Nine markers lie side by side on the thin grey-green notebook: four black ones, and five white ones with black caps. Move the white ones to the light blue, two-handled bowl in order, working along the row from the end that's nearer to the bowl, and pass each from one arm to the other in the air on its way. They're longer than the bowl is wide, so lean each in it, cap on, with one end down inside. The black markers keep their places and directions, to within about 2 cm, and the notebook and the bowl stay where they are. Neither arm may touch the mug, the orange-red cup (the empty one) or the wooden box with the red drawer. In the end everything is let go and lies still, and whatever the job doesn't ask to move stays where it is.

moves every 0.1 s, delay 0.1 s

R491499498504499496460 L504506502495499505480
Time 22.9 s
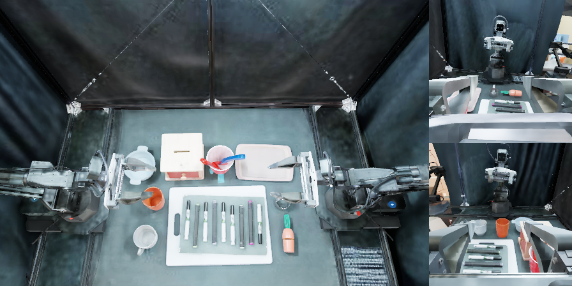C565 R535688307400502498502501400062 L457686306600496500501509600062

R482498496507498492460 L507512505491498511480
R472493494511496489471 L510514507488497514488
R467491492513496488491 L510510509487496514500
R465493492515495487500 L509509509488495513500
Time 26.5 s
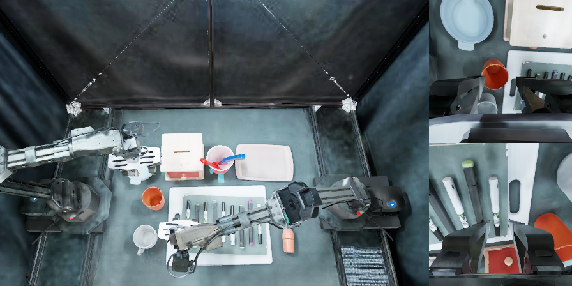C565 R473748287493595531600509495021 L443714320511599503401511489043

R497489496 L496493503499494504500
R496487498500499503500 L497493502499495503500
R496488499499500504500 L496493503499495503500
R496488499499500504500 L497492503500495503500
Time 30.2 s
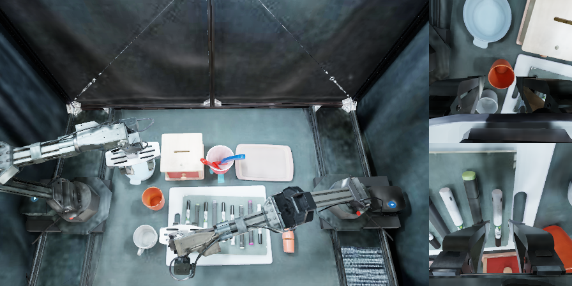C565 R473754285495594533600506498021 L440712321500600501403500475043

R503521506501501496500
R502519505501500496500
R503518505501500496500
R503517505501500496500
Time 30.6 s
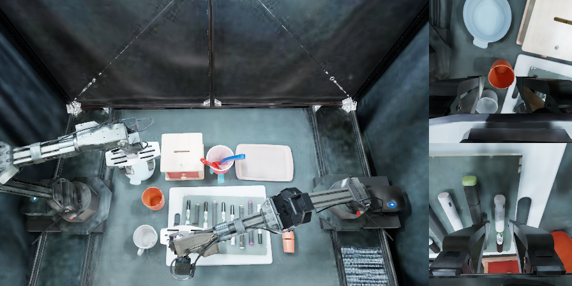C565 R474758286498594534600503498021 L440712321500600501403500475043

R503519505501500496500
R503520506501500496500
R504520506501500496500
R504520506501500496500
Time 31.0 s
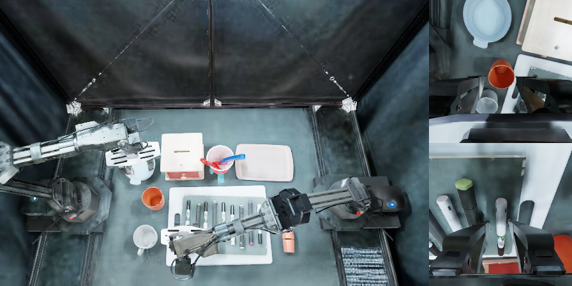C565 R474759286499594534600502498021 L440712321500600501403500475043

R505523506501500495500
R500500500500500500500
hold
hold
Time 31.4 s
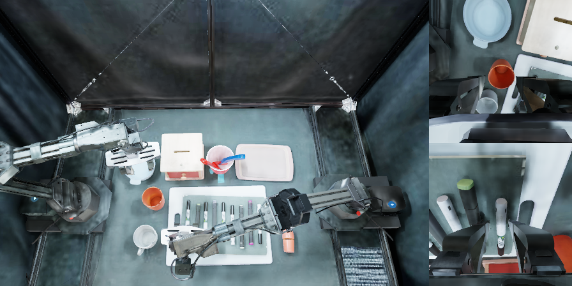C565 R474759286499594535600502498021 L440712321500600501403500475043

R500501502
R501505501
R502507501500500498500
R503510502
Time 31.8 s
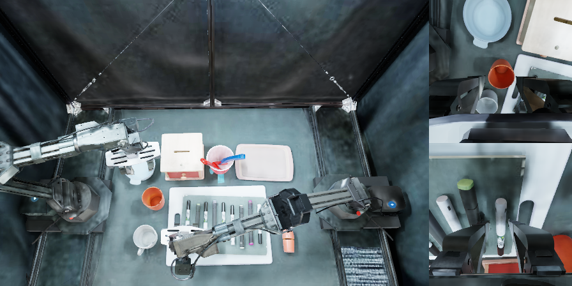C565 R474759286499594534600502498021 L440712321500600501403500475043

R503513503501500497500
R503515502501500497500
R504518503501500496500
R505521503501500496500
R505521502501500496500
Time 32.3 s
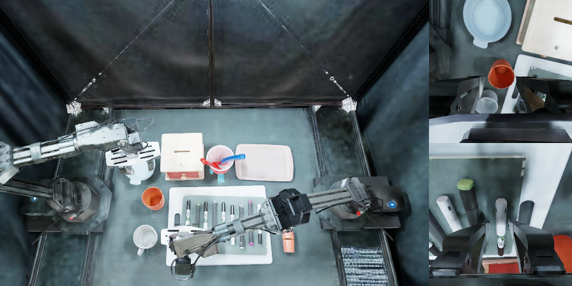C565 R474759286499594534600502498021 L440712321500600501403500475043

R505520503501500496500
R500500500500500500500
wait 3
R500501500500500500480 L504501498
R500501500500500500480 L507504496
R501502500500500500488 L511506495
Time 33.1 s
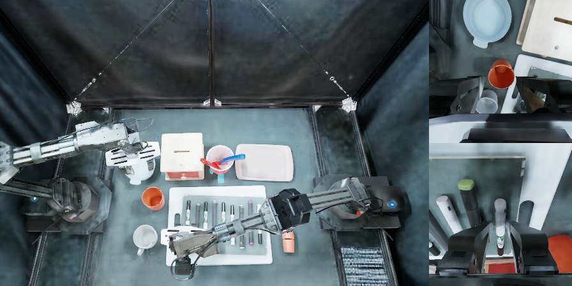C565 R474759286499594535600502498013 L440712321500600501403500475043

R500501500500500500489 L513506494
R500498500500500500489 L515506493
R499496499 L515507493
R496483499499500503490 L514507493
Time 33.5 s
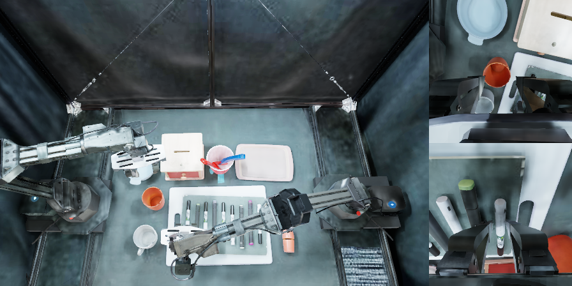C565 R474759286499594535600502498013 L444714320500600501403500475043

R493470498498500506490 L514507493
R489459504503496509490 L514507493
R487455510507492511490 L514507493
R491468510507492508490 L510504495
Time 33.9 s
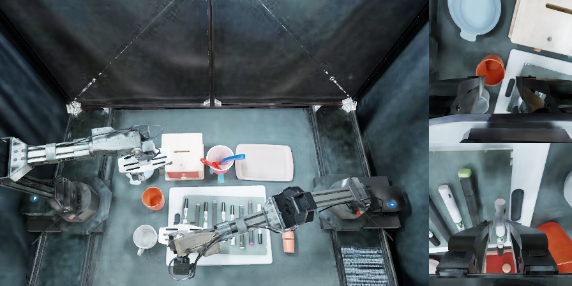C565 R473752286494594534600507498013 L448716318499600501403500475043

R489473515509490508490 L511504494
R485475521512488509490 L512506493
R480474528515487511490 L514506492
R479476529515487512490 L513506493
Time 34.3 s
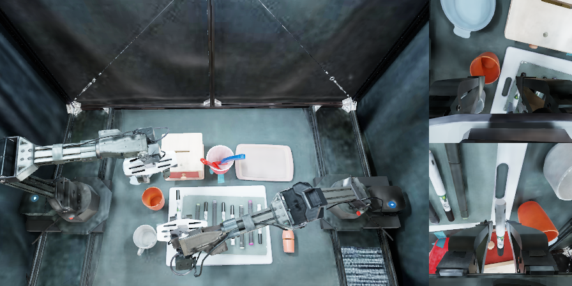C565 R468742290480589542598517511013 L452718317499600501403500475043

R486485522510491508490 L510504495
R487488522509492507490 L508504495
R487490522509492506490 L508503495
R487490523509493506490 L508502495
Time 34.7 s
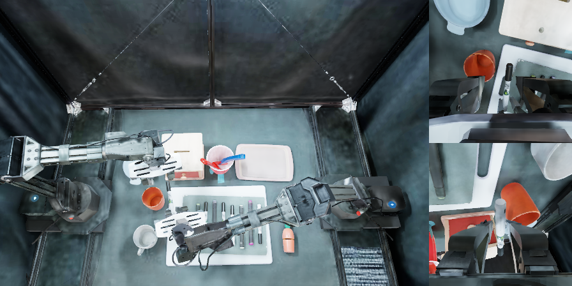C565 R462736297462578549592527527013 L455720316499600501403500475043

R490491520507495505490 L506502496
R495490514504497503490 L504505495
R498488508502498502490 L503507495
R500487505 L502509494
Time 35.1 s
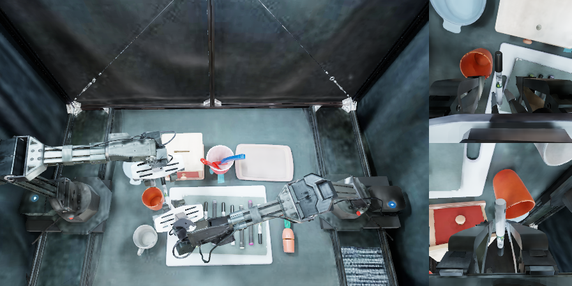C565 R459733302456573551589530534013 L457720315500600501403500475043

R500488506 L500510494
R501489506 L499511494
R501490506 L498511494
R501491506 L498511494
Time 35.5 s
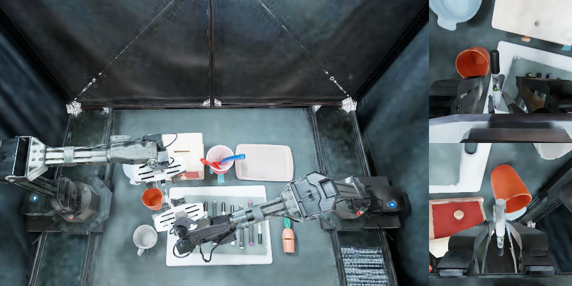C565 R459731302454573551588531535013 L458722314501600501403501475043

R500493505 L497508496
R499494505 L497506496
R499496504 L496505497
R498496505 L496505497
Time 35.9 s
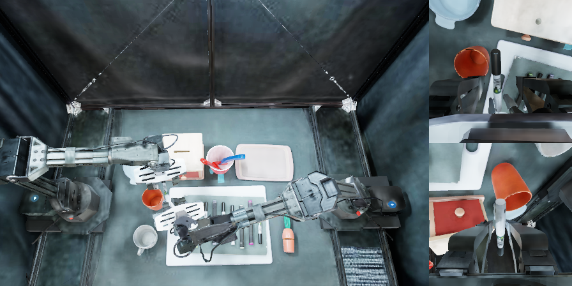C565 R460729302455573551589530535013 L458723313501600501403501475043

R498496505 L497504497
R498495505 L497504497
R498496504 L497504497
R499498504 L498502498
R499497502
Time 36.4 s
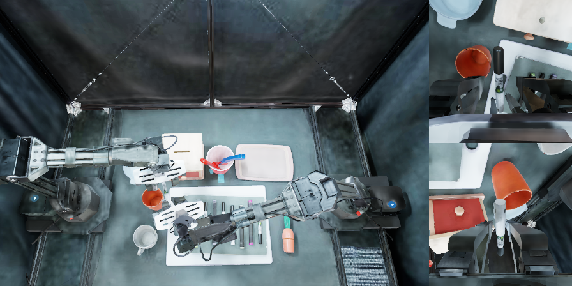C565 R460729303455573552589530535013 L458724313500600501403500475043

hold
hold
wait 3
L500500501500500499460
L500500500500500500460
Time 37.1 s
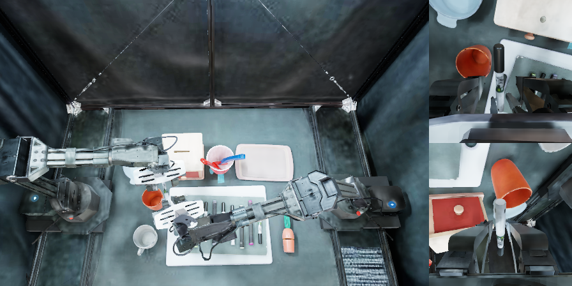C565 R459728303455573552589530535013 L457725312500600501403500475036

L500500500500500500471
L501499500500501499488
L501499500500500499488
L501499501500500499488
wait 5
R500500499501500500519
R500499499501500500519
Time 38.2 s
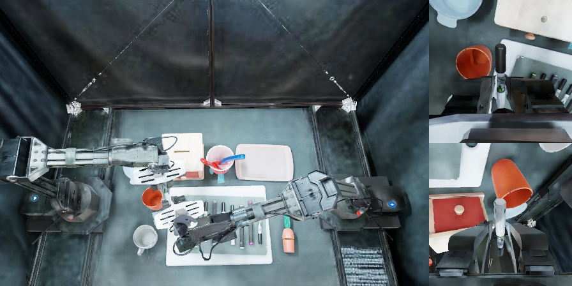C565 R460728303455573552589530535014 L457725312500600501403500475013

R501498499500500500514
R502498497 L499499501
R507492492 L497498506
R511488488 L496495511
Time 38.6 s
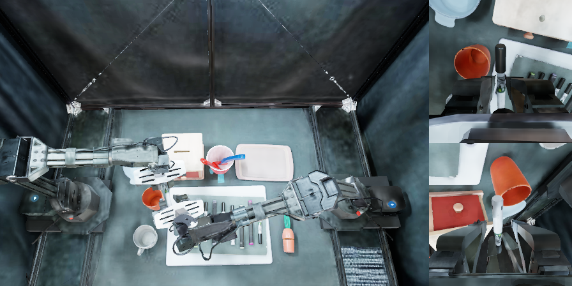C565 R460727304454572552588531535030 L458725312501600501403501476013

R514492481499501498500 L490495521501497501490
R517502477498502496500 L485496529502494502490
R519511478496504494491 L477498532503490503490
R520515481494505493491 L472500530504488503490
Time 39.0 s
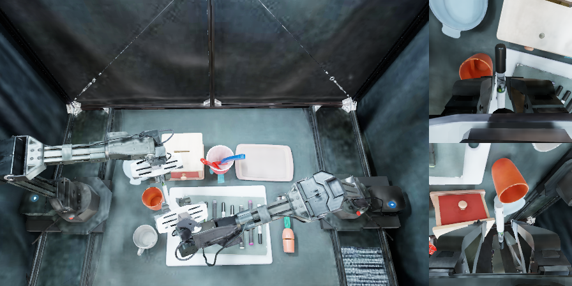C565 R463723299456573552589530533028 L454723319500600502404500472013

R520517484494506493494 L470501527505488503490
R520518485494506493500 L469501526505487504490
R520520486493506493500 L467502525505486505490
R521522486493506492500 L466502524504485505490
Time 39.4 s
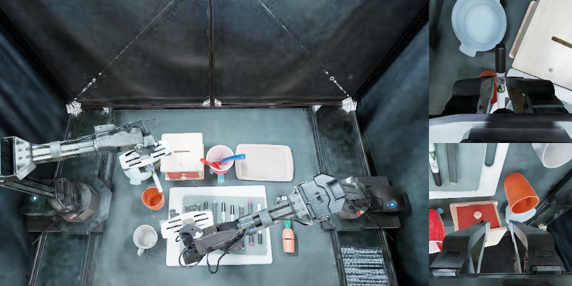C565 R469727295464579550593526525021 L444723328496600507409499459013

R522523486493506492500 L466504523505485505490
R522523487494506491500 L465504523505484505490
R522523488494506491500 L466507522505484505490
R523525487493506491500 L466510522505484505490
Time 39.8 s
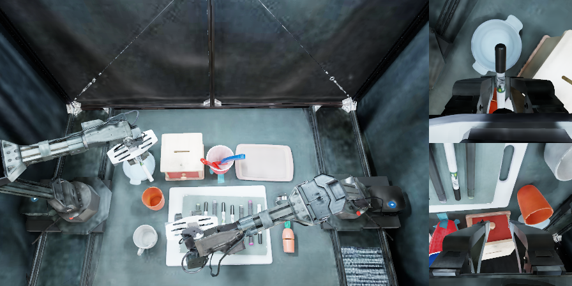C565 R474731292472584546596522518021 L435723335491599511416499445013

R522527488493506491500 L468516520505484505490
R522527488494506491500 L470521520506483505490
R521528489494506491500 L475528516506483505490
R520528490495506491500 L479532513505485506490
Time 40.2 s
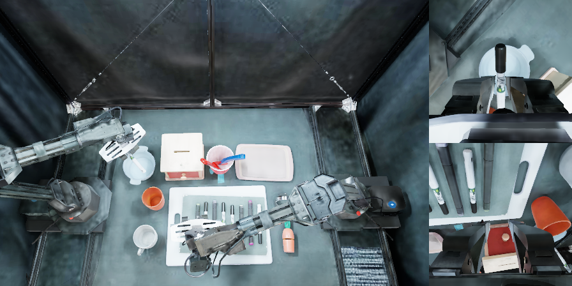C565 R480737289482590540598515509021 L423729342484598515431499428013

R515524493496504493500 L487524508503490505490
R515525494497503493500 L492524504501493504490
R515527495497503493500 L494524502501493504490
R514527496498503493500 L494525502501493504490
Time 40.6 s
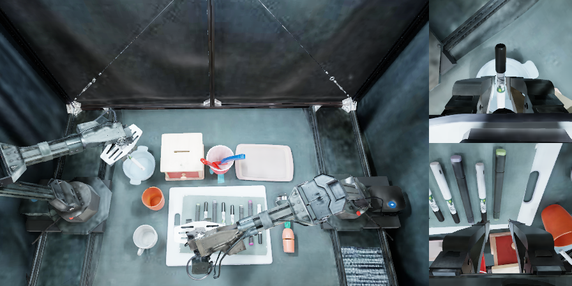C565 R484740287488592536599511504021 L419736345479596517440501420013

R511524496498503494500 L494520501501495504490
R510525497499503494500 L495518500501496503490
R511526498499503494500 L497516500500497503490
R510526498499502494500 L498514499500498503490
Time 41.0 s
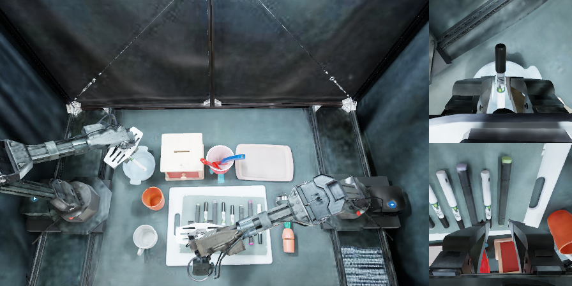C565 R486743285491593534600509502021 L419742346477596517445502416013

R509525498499502494500 L497513499500498504490
R510525499499502494500 L497513498500498503490
R510525499499502494500 L497514497499498503490
R510525500499503495500 L497513497499499503490
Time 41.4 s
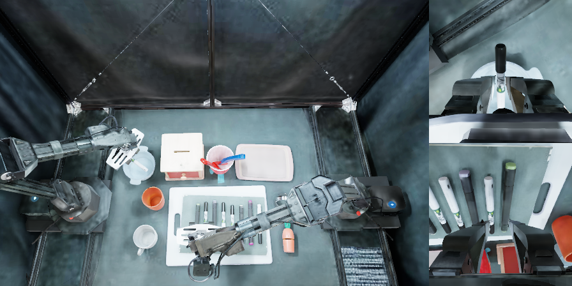C565 R487746285493594533600507501021 L419745346476596517448503415013

R508522501499502495500 L497509498500499503490
R508519501500502495500 L497506498500500503490
R508517502500502495500 L497505498499500503490
R508516501500501495500 L497505498499500503490
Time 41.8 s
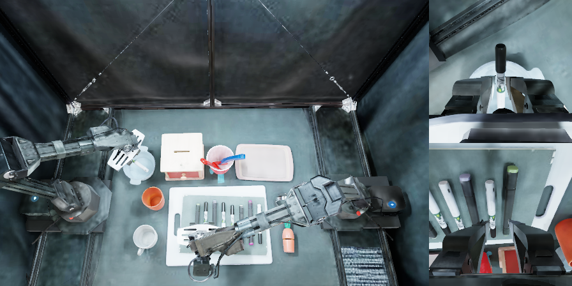C565 R487748284494594532600507500021 L419747346476595518449503414013

R507515501500501496500 L496505498
R507515501501501496500 L497504498
R506511501500501497500 L497503498
R504508500 L498502499
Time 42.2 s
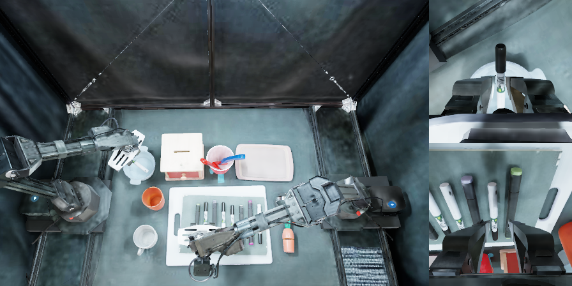C565 R488751285496594532600505499021 L419748346475595517449502414013

R502504500 L498501499
hold
hold
hold
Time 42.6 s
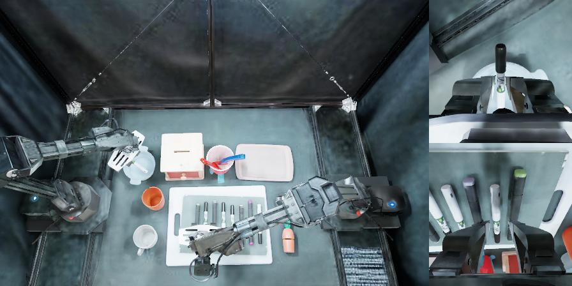C565 R489752285497595532600503499021 L418748345473595517449501414013

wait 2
R501503500501500499500 L501500500500500500514
R502506501501500498500 L501500500500500500514
R502507501 L501500500500500500512
R501507500501500498500
R502508501
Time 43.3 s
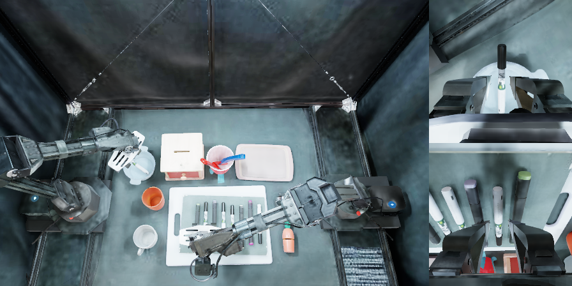C565 R489754285499594533600501498021 L418748345473595517449501414025

R501507501501500498500
R501506500500499498500
R501507501500499498500
R500505500500499498500
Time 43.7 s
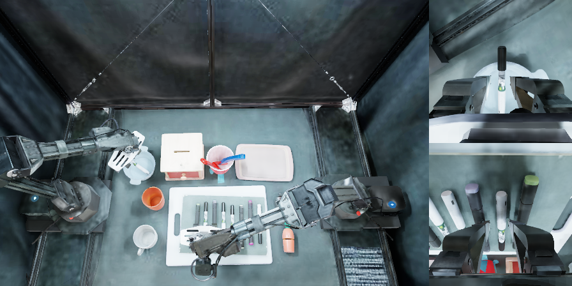C565 R491757285502594534600498498021 L418748345473595517449501414025

R501506500
R500506501501499498500
R500505500
R499504500
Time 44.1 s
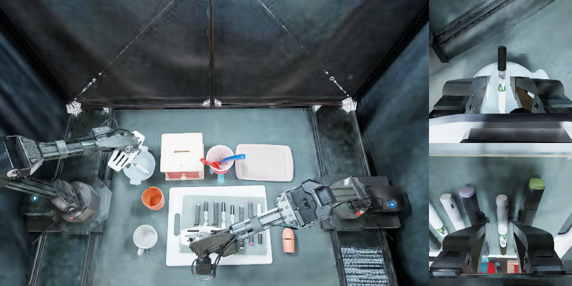C565 R491760286504594534600496498021 L418748345473595517449500414025

R500500500500500500500 L500500500
hold
hold
hold
R500500500500499500480 L502494499
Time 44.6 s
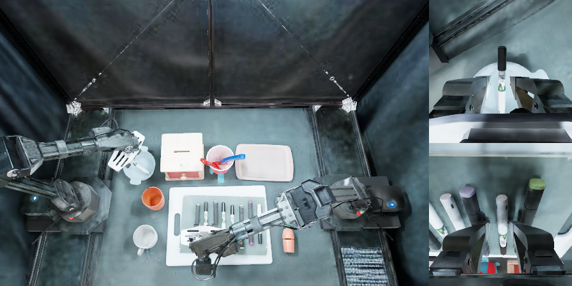C565 R491760286505594535600496498021 L418748345473595517449501414026

R499500500500500500480 L503489498
R500500500500500500488 L508476495499504499500
R499500499500500500488 L512467493498507497500
R499498499500500500488 L517464488496511496516
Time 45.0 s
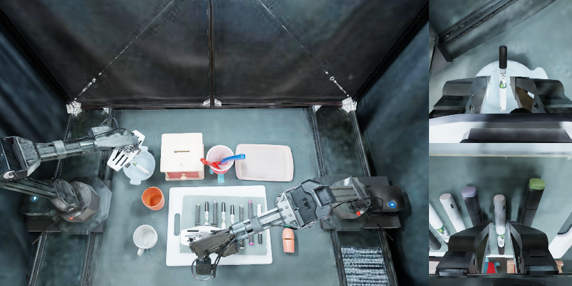C565 R491760286504594535600496498013 L419744344473595516447499415026

R499496499 L521465484495513495517
R495482498498500504490 L525468481495515495510
R491468497497499508490 L528471479495517495500
R484457502500497510490 L529475478495517495500
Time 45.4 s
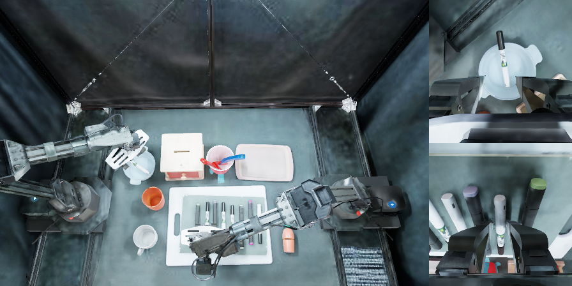C565 R492759286505594535600495497013 L425734340478596515436497423042

R478452508504494511490 L529478477495516495500
R481462508504494508490 L522484483496511495500
R476464512506493510490 L522487484496511496500
R470465515508491512490 L524487483496513496500
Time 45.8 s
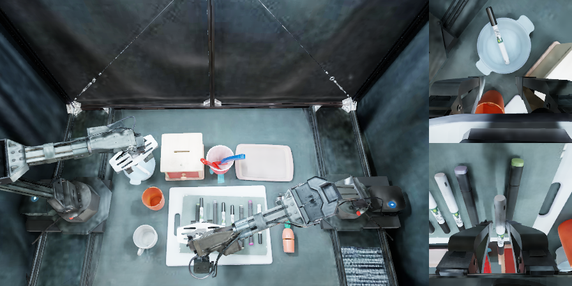C565 R487749288495593537600504503013 L434727332486598512423496437042

R471467514507492511490 L523489484496512496500
R468468515507492512490 L524490482496512496500
R465469518509490513490 L526490480495513496500
R470473515507492511490 L522492483496511497500
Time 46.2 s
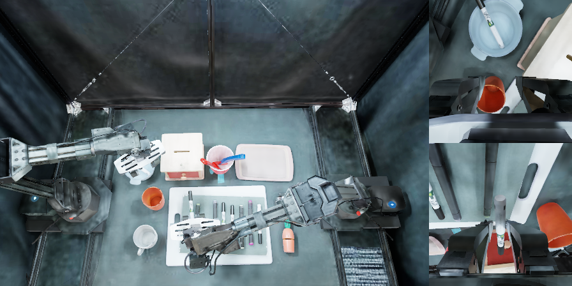C565 R478743293482588544598513513013 L441724326491599509414497449042

R469476516508492512490 L524492481496512496500
R466477517509490512490 L527492480495514495500
R471481514508491510490 L523493482496512496500
R474485514507493509490 L522493483496510496500
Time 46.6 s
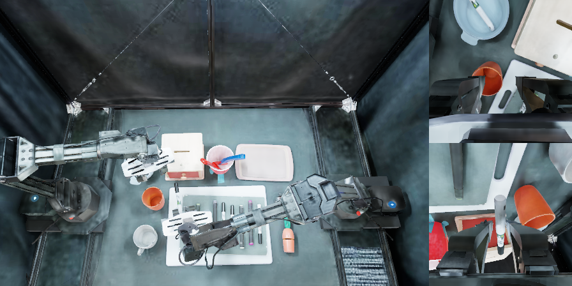C565 R468738298468581549594523524013 L449722320495600505408497462042

R476486512506493508490 L521494485497510496500
R477486511506493508490 L521494486497510496500
R481487509505495507490 L518494488497508497500
R488485505504497505490 L512499491498504497500
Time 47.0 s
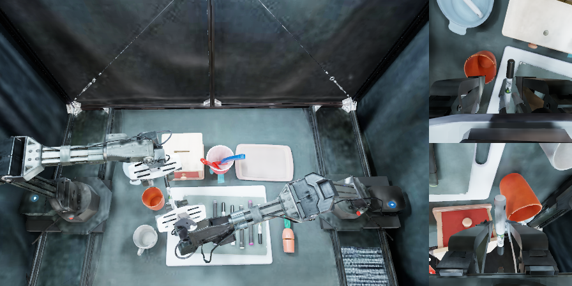C565 R461736302458575551590528532013 L455721315498600502404499473042

R493483502502498503490 L507503493499502498500
R496482501 L505504495
R497480501 L502506494
R497479501 L501507494
